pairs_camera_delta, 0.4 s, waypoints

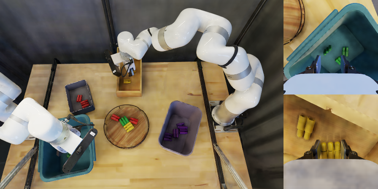R -75 -143 1134, 1 43 90, -39 -83 40, 42. L -296 216 811, 1 43 90, -53 77 -36, 45. Camera 991, -1 -43 -90

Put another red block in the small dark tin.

R: position x=+0 y=-3 z=-6 rotation rx=+0.0 ry=-0.1 rz=+0.1 grip=+16 | L: position x=+89 y=-81 z=+50 rotation rx=-0.2 ry=-2.0 rz=-4.5 grip=+1
